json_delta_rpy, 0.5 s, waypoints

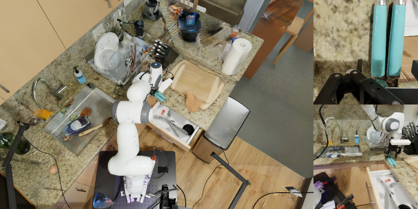R 625 -147 193, -4 -1 -100, -76 65 2, 78. Camera -203 -154 1617, 45 0 -89, 0 -100 0

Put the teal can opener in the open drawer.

{"arm": {"position": {"x": -0.6, "y": 3.6, "z": -26.7}, "rotation": {"roll": 0.9, "pitch": -1.7, "yaw": -0.2}, "grip": 0.88}}
